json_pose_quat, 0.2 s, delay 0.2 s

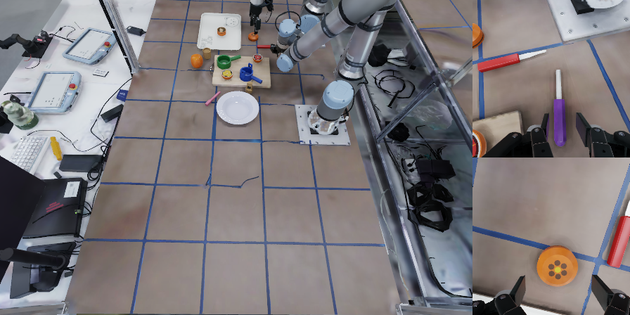R 337 -316 60, 0 0 -100, -26 96 0, 82. L 181 -78 65, -13 -48 -87, -97 25 0, 36. Camera 462 1122 1000, -2 -48 -88, -100 -1 3
{"right": {"position": [0.337, -0.316, 0.060], "rotation": [0.000, 0.132, -0.991, 0.001], "gripper": 0.082}, "left": {"position": [0.181, -0.078, 0.065], "rotation": [0.206, 0.592, -0.763, 0.157], "gripper": 0.036}}

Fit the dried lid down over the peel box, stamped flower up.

{"right": {"position": [0.335, -0.315, 0.009], "rotation": [0.002, 0.133, -0.991, 0.001], "gripper": 0.081}}
